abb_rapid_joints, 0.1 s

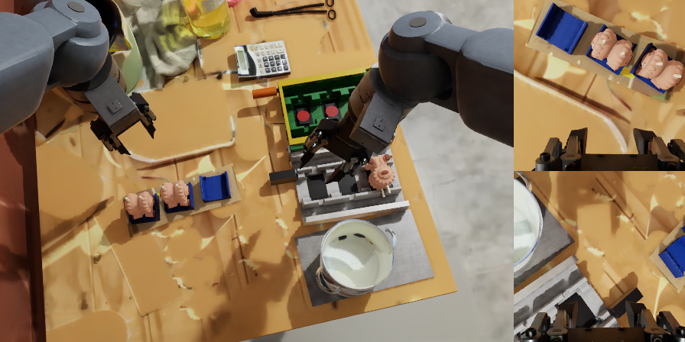R joints -120 -60 76 92 33 28 -50, 443 -42 100, -15 38 -91, 43 86 28, 47. L joints 101 68 -43 -91 -36 -25 48, 492 262 108, 0 1 -100, -65 76 0, 47. Camera 158 -8 868, 35 8 -93, 3 -100 -7
T_ROB_R: MoveAbsJ [-120.5,-60.1,76.3,92.2,32.6,28.0,-49.8], vmax, fine, tool0;
T_ROB_R: g_MoveTo 47.3;
T_ROB_L: MoveAbsJ [100.8,68.0,-42.8,-91.4,-36.0,-25.3,47.5], vmax, fine, tool0;
T_ROB_L: g_MoveTo 46.9;

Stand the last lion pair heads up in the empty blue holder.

T_ROB_R: MoveAbsJ [-117.6,-58.5,75.4,96.9,22.8,28.5,-47.8], vmax, fine, tool0;
T_ROB_R: g_MoveTo 47.8;
T_ROB_L: g_MoveTo 48.1;
